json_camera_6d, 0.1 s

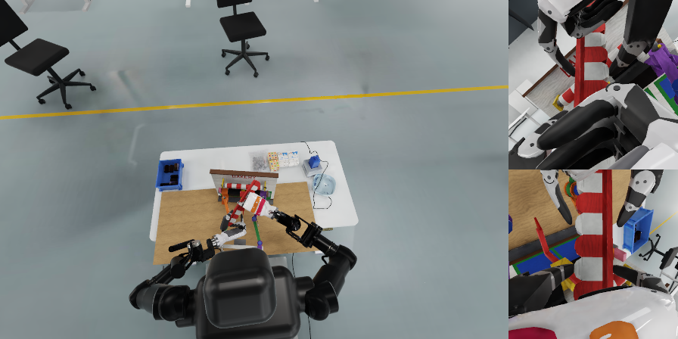R -54 165 1087, -59 5 81, -76 -37 -53, 39, tips -25 115 190, -27 173 197, -32 130 140, -50 131 137, -69 135 136. L -83 210 1096, 14 -87 48, 75 41 52, 48, tips 26 114 192, 27 179 197, 33 132 138, 50 134 137, 68 137 134. Camera 1314, 0 -49 -87
{"right": {"position": [-0.054, 0.165, 1.087], "rotation": [-0.275, 0.926, -0.258, -0.761, -0.373, -0.531], "gripper": 0.039, "thumb": [-0.025, 0.115, 0.190], "index": [-0.027, 0.173, 0.197], "middle": [-0.032, 0.130, 0.140], "ring": [-0.050, 0.131, 0.137], "little": [-0.069, 0.135, 0.136]}, "left": {"position": [-0.083, 0.210, 1.096], "rotation": [0.643, -0.287, -0.710, 0.753, 0.406, 0.519], "gripper": 0.048, "thumb": [0.026, 0.114, 0.192], "index": [0.027, 0.179, 0.197], "middle": [0.033, 0.132, 0.138], "ring": [0.050, 0.134, 0.137], "little": [0.068, 0.137, 0.134]}}

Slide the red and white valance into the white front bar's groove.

{"right": {"position": [-0.054, 0.165, 1.087], "rotation": [-0.274, 0.926, -0.258, -0.761, -0.373, -0.531], "gripper": 0.000, "thumb": [-0.025, 0.115, 0.190], "index": [-0.027, 0.173, 0.197], "middle": [-0.032, 0.130, 0.140], "ring": [-0.050, 0.131, 0.137], "little": [-0.069, 0.135, 0.136]}, "left": {"position": [-0.082, 0.207, 1.098], "rotation": [0.645, -0.285, -0.709, 0.751, 0.407, 0.520], "gripper": 0.054, "thumb": [0.026, 0.114, 0.192], "index": [0.027, 0.178, 0.197], "middle": [0.033, 0.132, 0.138], "ring": [0.050, 0.134, 0.137], "little": [0.068, 0.137, 0.134]}}
